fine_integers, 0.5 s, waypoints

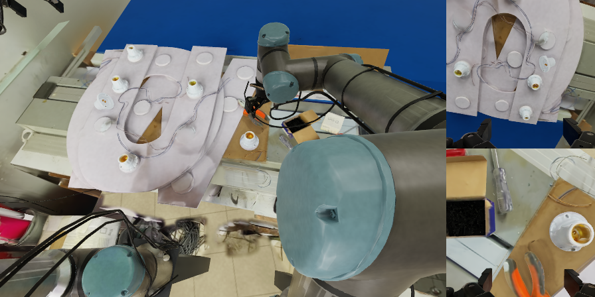R 576 -22 94, 0 -1 -100, -53 85 0, 88. L 521 526 484, 41 9 -91, -22 98 0, 88. Camera 78 -7 752, 44 15 -89, 17 -98 -8
57589,-2186,9364,8715,-30143,68,8760,52110,52625,48391,-3011,26941,661,8754

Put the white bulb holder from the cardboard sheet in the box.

49031,2262,8884,8452,-30218,67,8760,52176,52667,48405,-2927,26895,650,8760
